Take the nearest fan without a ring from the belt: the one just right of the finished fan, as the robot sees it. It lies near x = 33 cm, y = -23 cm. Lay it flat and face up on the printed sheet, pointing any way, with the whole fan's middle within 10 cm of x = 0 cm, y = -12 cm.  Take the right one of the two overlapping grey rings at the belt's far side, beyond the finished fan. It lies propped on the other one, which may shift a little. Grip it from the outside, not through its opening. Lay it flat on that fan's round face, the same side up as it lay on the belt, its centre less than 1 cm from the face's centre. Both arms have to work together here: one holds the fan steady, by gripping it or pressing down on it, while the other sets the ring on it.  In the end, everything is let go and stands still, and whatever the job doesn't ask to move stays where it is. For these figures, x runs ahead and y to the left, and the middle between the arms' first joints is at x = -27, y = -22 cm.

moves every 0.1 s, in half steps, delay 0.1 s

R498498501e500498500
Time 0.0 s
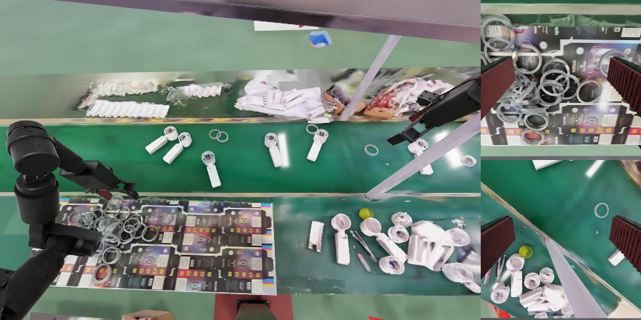C559 R603615342500596528575482564087e647592304 L387668316501600502600499498086e360642278

R486498504e498490501 L500504496
R475492507502496499500e495480504 L500504496
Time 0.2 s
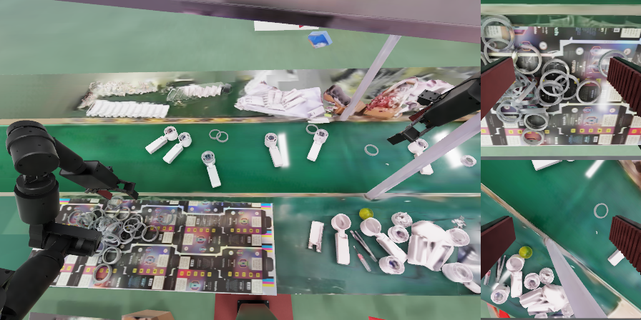C559 R603614343500596528575481563087e647590304 L387668316501600502600499498086e360642278

R466484507502494499500e495470504 L498502496
R459480507502496499500e495458504
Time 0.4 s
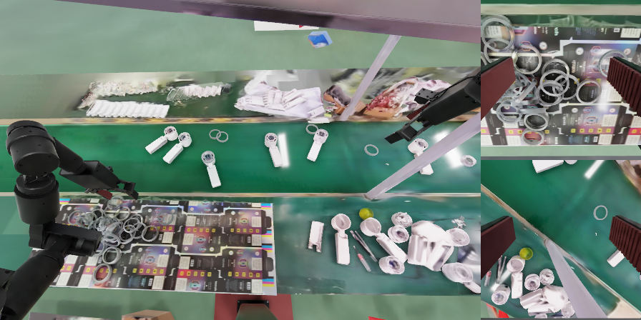C559 R599612343500596529574480564087e646587305 L387668316501600502600499498086e360642278

R455476507503496501500e495452502
R453474503504496500500e497444499
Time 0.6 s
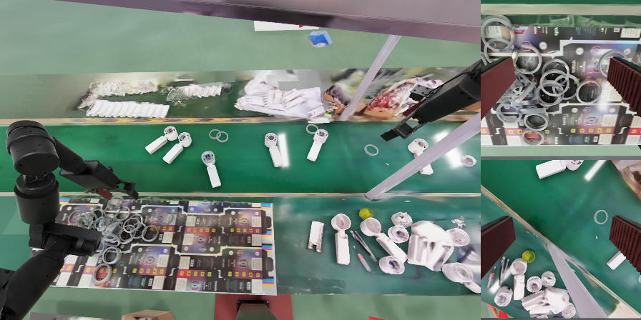C559 R595609344499595531573480565087e646582305 L387668316501600502600499498086e360642278

R455476502e498438496
R461476500502500499500e500434491
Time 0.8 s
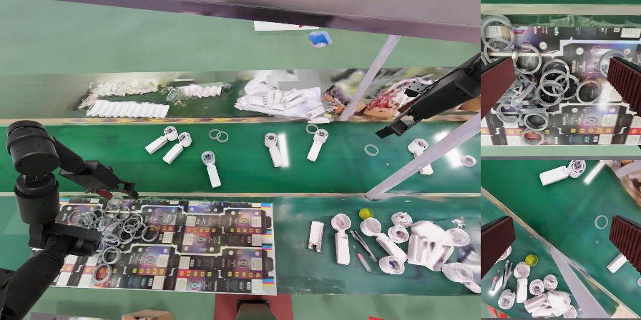C559 R590607344499595532573479565087e646576305 L387668316501600502600499498086e360642278

R466478498502504499500e503432488
R472480497503508501500e507432482
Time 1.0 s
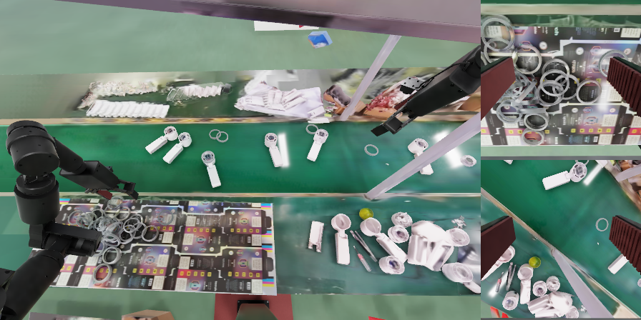C559 R586604344500594533574478563087e646569303 L387668316501600502600499498086e360642278

R481484497501510502500e511436475
R486484498500512504500e514438472
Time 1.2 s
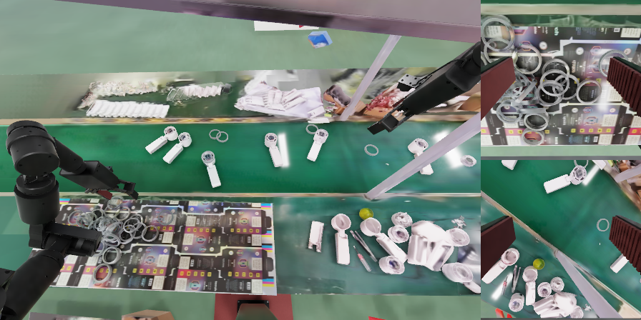C559 R584602343500594533577479560087e648562301 L387668316501600502600499498086e360642278

R493486499500514504500e517444469
R500490500500514504500e517450469
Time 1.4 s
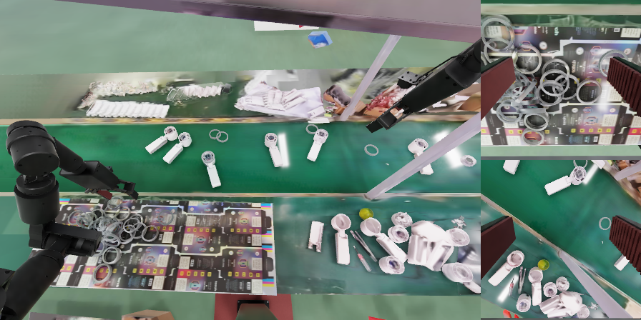C559 R583601343500594533581480556087e649556298 L387668315501600502600499498086e360642278

R503492501501516506500e518458468
R507494501501516506500e519464470
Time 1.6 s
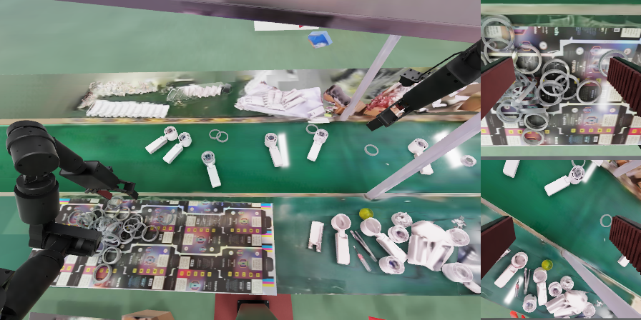C559 R583600343500594534584482551087e651552295 L387668315501600502600499498086e360642278

R507496501501514506500e518472472
R508496503501512506500e515478476
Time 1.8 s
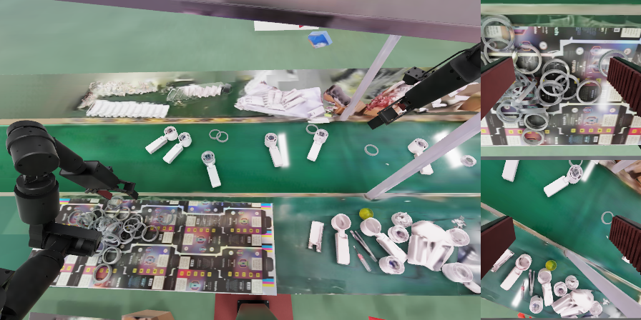C559 R584599343499594534587484546087e653548292 L387668315501600502600499498086e360642278

R506498504500508504500e510484483
R503500503e505492491
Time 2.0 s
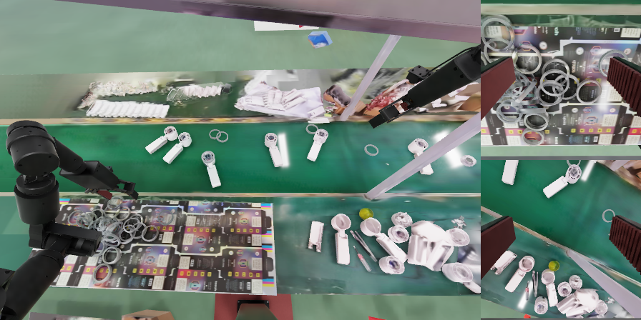C559 R585598343499594534589486543087e654547290 L387668315501600502600499498086e360642278

Re501498497
R499504503
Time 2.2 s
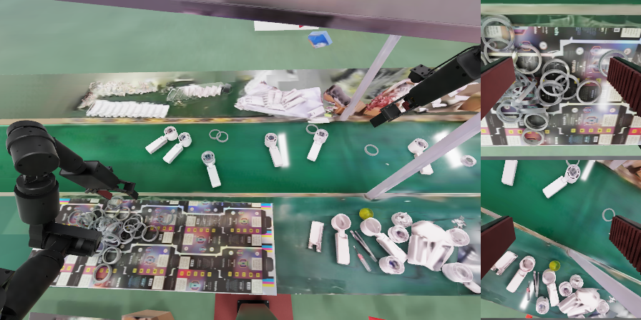C559 R585598343499594534589486543087e654546289 L387668315501600502600499498086e360642278

R499504503
R499504503
hold
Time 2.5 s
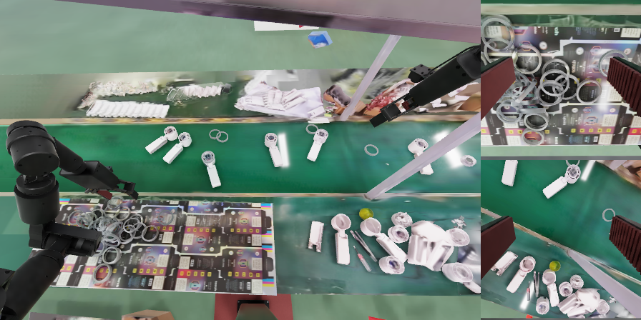C559 R585598343499594534589486543087e654546289 L387668315501600502600499498086e360642278

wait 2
R488508503498502501500e495500504
R463530514494502505500e479504518
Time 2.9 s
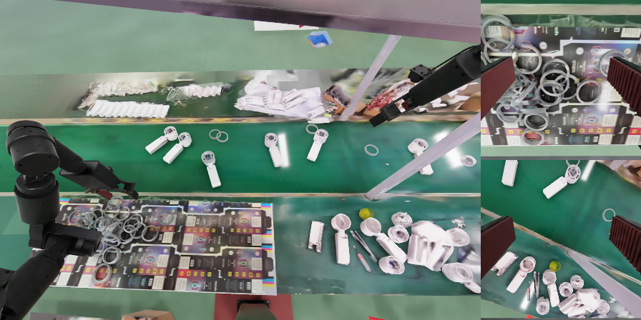C559 R584599343499594533590486542087e653546290 L387668315501600502600499498086e360642278

R428560525486502508500e460510533
R402592535481504511500e437514545
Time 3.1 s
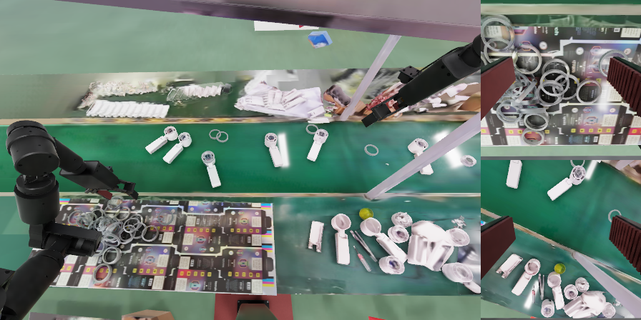C559 R577604346496595530591491542087e650547293 L387668315501600502600499498086e360642278

R382620544479508512500e417522554
R378646550480512509500e403530558
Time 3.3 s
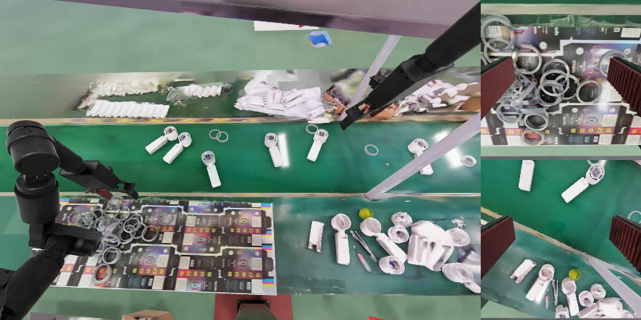C559 R565616351492597523592499539087e642549298 L387668315501600502600499498086e360642278

R382668555483514505500e391536555
R392682557488516503500e382544550
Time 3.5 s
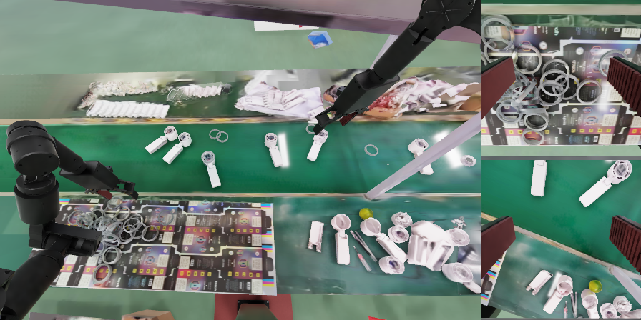C559 R552633357490598517594504534087e631553304 L387668315501600502600499498086e360642278

R407684561496518500500e380548540
R425678562503516497500e380552529
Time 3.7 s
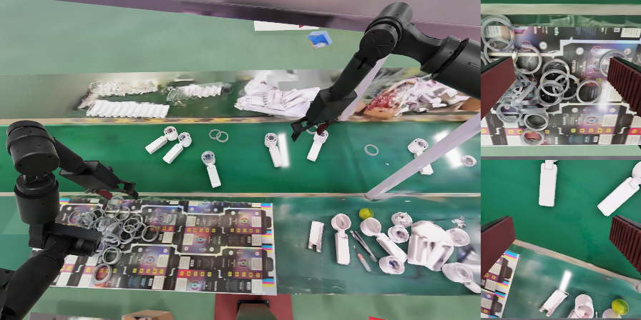C559 R542652364490598516596505527087e619557308 L387668315501600502600499498086e360642278

R440658562508514494500e388552519
R452632559511510495500e399550510
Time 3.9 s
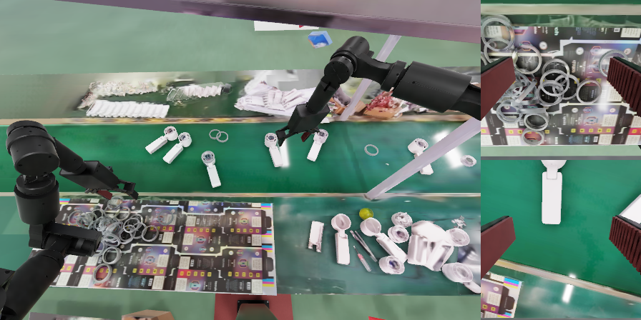C559 R535669371492598519598503522087e608562310 L387668315501600502600499498086e360642278

R460602553512506497500e418542503
R469570538512502497500e438532499
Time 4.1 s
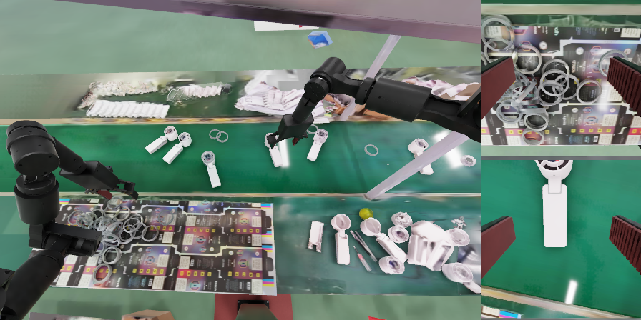C559 R531680377494597524598501520087e599567311 L387668315501600502600499498086e360642278

R483540521508500499500e466518498
R492516508e487508499
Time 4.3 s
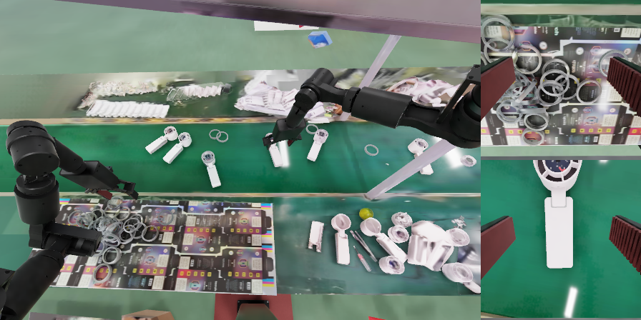C559 R528684380494596527598500520087e595569311 L387668315501600502600499498086e360642278

R499504503
hold
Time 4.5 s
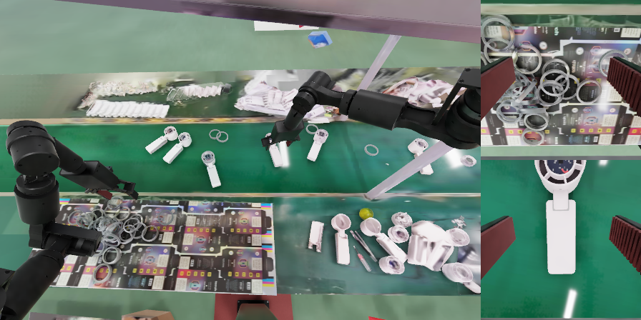C559 R529685380495596527598500519087e594569311 L387668315501600502600499498086e360642278

hold
hold
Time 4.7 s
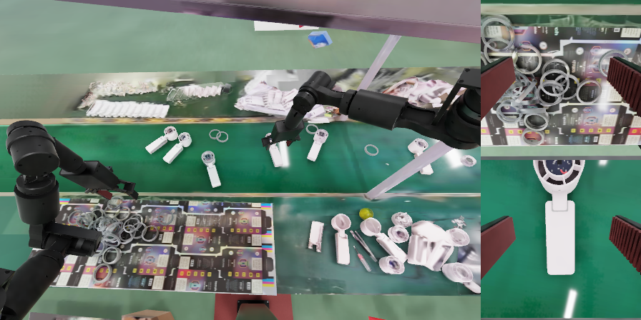C559 R529685380495596527598500519087e594569311 L387668315501600502600499498086e360642278

hold
L509502505e503500503
L528508525500500496500e515502509
L555516550502502490500e528502518
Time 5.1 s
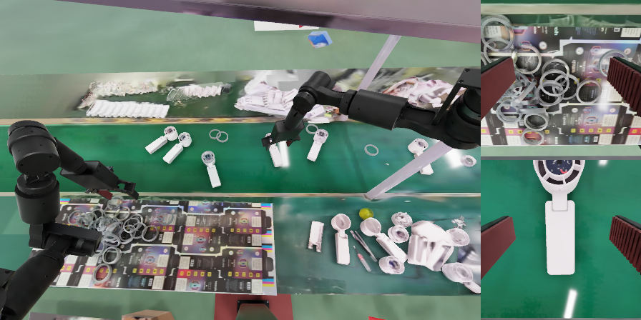C559 R529685380495596527598500519087e594569311 L389668317502600501600498498086e362642279

L583524575504502489500e543500527
L605528593506502489500e555498535
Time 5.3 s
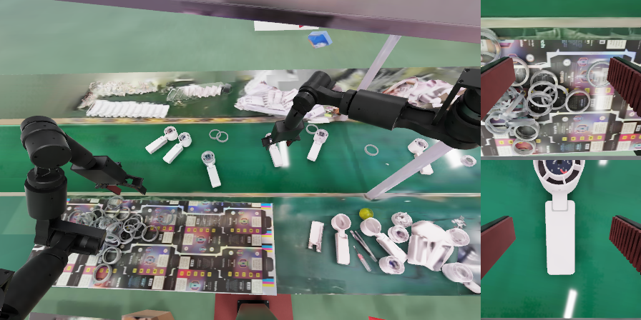C559 R529685380495596527598500519087e594569311 L398671325507600503600493497086e366642281

L619532611509504490500e566494541
L627534623512506492500e576488543
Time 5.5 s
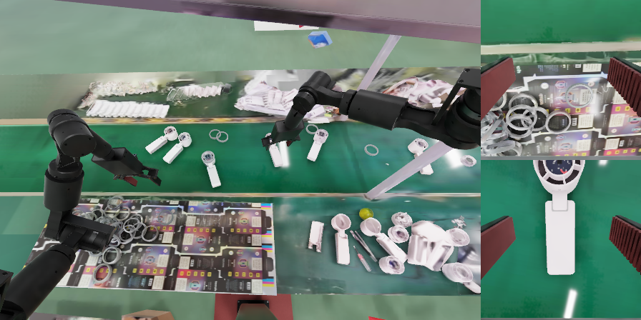C559 R529685380495596527598500519087e594569311 L410674337511599506599489496086e372641285

L630534630516508497500e583484544
L630532635518512501500e587478542
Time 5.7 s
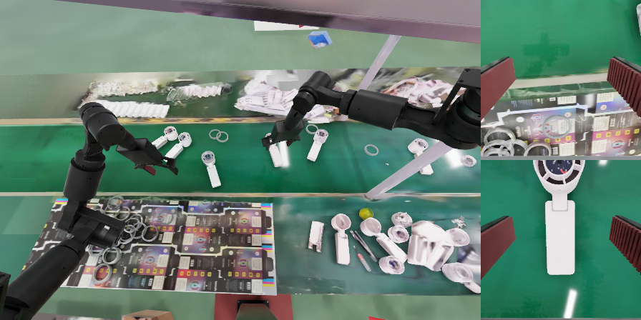C559 R529685380495596527598500519087e594569311 L423678351512599512599489492086e381640289

L626528635522514505500e590472541
L619520635526514510500e590470535
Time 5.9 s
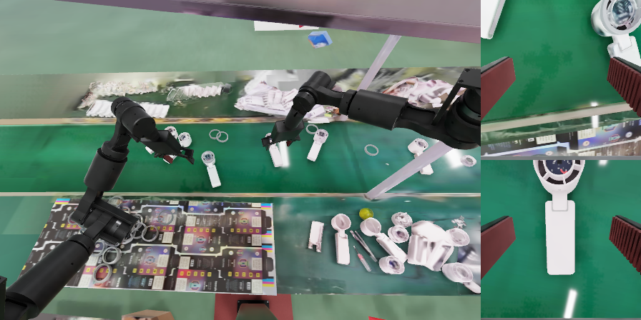C559 R529685380495596527598500519087e594569311 L436681366511597519599491486086e390637294

L611512626530518513500e587466529
L598500618531518515500e580466523
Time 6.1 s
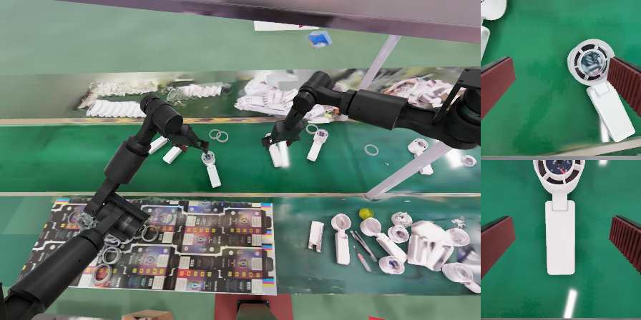C559 R529685380495596527598500519087e594569311 L448683380508595529598498479086e399634297

L586492604529518516500e574464519
L573484590527518516500e564466515
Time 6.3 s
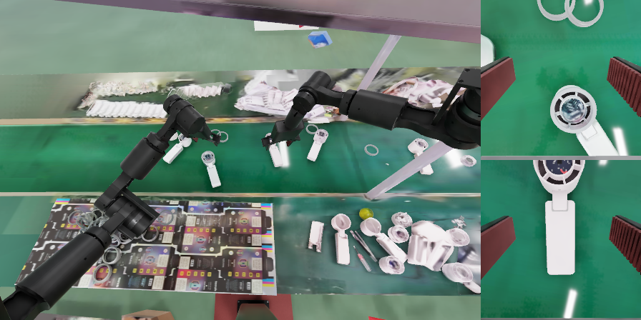C559 R529685380495596527598500519087e594569311 L457682392505592539596506473086e406630299

L557480573523516516500e553470511
L543482553516512512500e540476506
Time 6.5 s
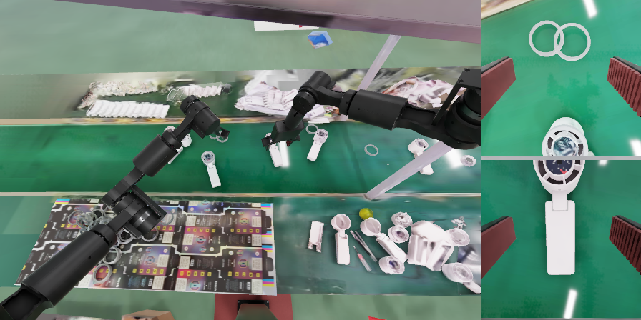C559 R529685380495596527598500519087e594569311 L463680400502588547593515468086e412627300

L526488530510506507500e523486503
L511496510e509496500
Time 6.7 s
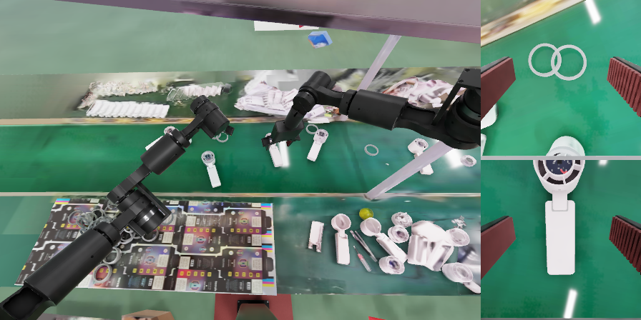C559 R529685380495596527598500519087e594569311 L466679403501587550592518466086e415625300

hold
hold
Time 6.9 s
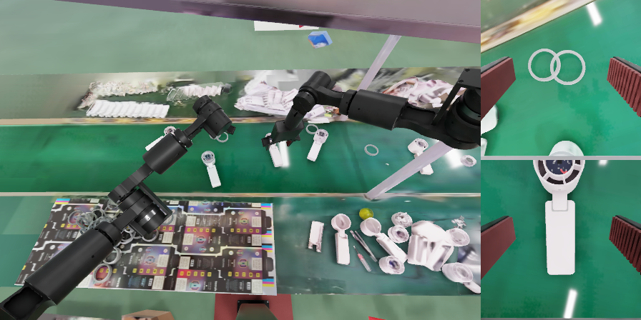C559 R529685380495596527598500519087e594569311 L466679403501587550592519466086e415625300

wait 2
R499506498500500500488 L501510502
R499514498500500500488 L500522504
